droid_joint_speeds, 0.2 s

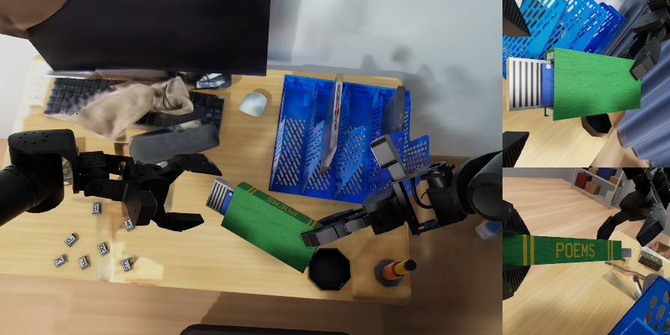R joints -110 -59 123 -112 -121 41 26, 321 -43 226, -25 80 -54, 54 -35 -76, 34. L joints 60 119 26 -95 22 -45 -16, 394 145 196, 12 -84 -54, -71 31 -64, 108. Camera 148 61 1071, 34 2 -94, 6 -100 0

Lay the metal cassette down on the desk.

[0.00, 0.00, 0.00, 0.00, 0.00, 0.00, 0.00, 1.00, 0.01, 0.01, 0.00, 0.02, 0.01, -0.01, 0.00, 0.37]
